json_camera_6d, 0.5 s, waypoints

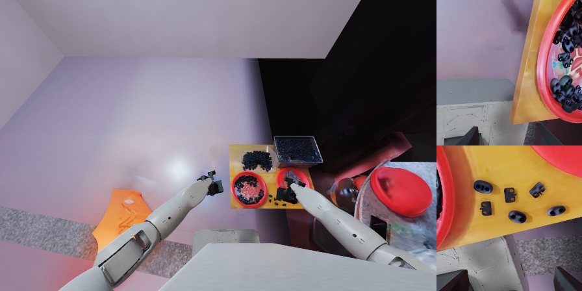R 387 320 934, -1 49 87, 96 24 -13, 59. L 8 281 972, 37 40 84, 91 -33 -25, 38. Base. Camera 1107, 0 -49 -87
{"right": {"position": [0.387, 0.320, 0.934], "rotation": [0.273, -0.835, 0.478, 0.962, 0.240, -0.129], "gripper": 0.059}, "left": {"position": [0.008, 0.281, 0.972], "rotation": [-0.180, -0.854, 0.489, 0.910, -0.332, -0.246], "gripper": 0.038}, "base": [0.000, 0.000, 0.000]}

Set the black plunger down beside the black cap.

{"right": {"position": [0.395, 0.315, 0.929], "rotation": [0.275, -0.839, 0.470, 0.961, 0.240, -0.135], "gripper": 0.060}, "left": {"position": [0.008, 0.281, 0.973], "rotation": [-0.179, -0.853, 0.490, 0.910, -0.333, -0.247], "gripper": 0.038}, "base": [0.000, 0.000, 0.001]}
